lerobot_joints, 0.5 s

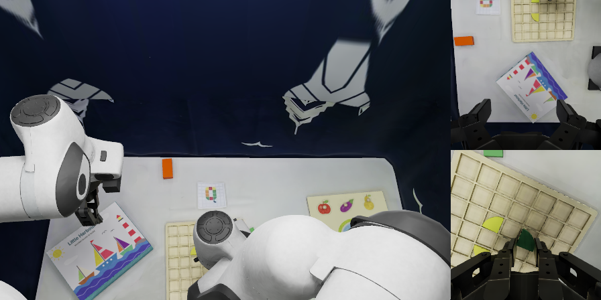R joints 25 -4 21 -171 7 168 59, 222 -11 47, -1 0 -100, -90 -44 0, 23. L joints 1 -41 0 -154 -1 112 46, 321 231 298, -3 -1 -100, -100 1 3, 85. Camera -9 -18 1103, 48 -3 -88, -6 -100 0
{"right_j1.pos": 25.4, "right_j2.pos": -3.6, "right_j3.pos": 21.3, "right_j4.pos": -171.2, "right_j5.pos": 6.6, "right_j6.pos": 167.5, "right_j7.pos": 59.1, "right_grip.pos": 27, "left_j1.pos": 0.8, "left_j2.pos": -40.7, "left_j3.pos": -0.3, "left_j4.pos": -154.3, "left_j5.pos": -0.6, "left_j6.pos": 111.7, "left_j7.pos": 46.1, "left_grip.pos": 100}

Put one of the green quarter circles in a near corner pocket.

{"right_j1.pos": 23.1, "right_j2.pos": 2.3, "right_j3.pos": 20.7, "right_j4.pos": -170.4, "right_j5.pos": -5.2, "right_j6.pos": 172.4, "right_j7.pos": 69.9, "right_grip.pos": 14, "left_j1.pos": 0.8, "left_j2.pos": -40.7, "left_j3.pos": -0.3, "left_j4.pos": -154.3, "left_j5.pos": -0.6, "left_j6.pos": 111.7, "left_j7.pos": 46.1, "left_grip.pos": 100}
